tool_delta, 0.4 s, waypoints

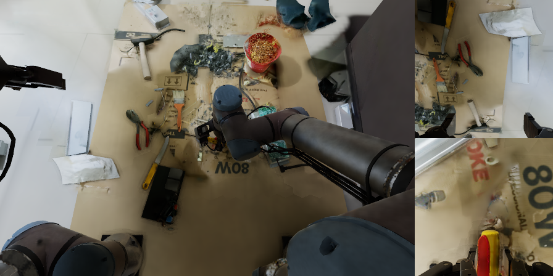R 54 758 304, 0 100 -1, -29 0 -96, 37. L -354 359 277, -2 89 46, -100 -2 0, 88. Camera 779, 0 92 39, 100 0 0

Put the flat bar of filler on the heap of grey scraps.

R503500486500500500501
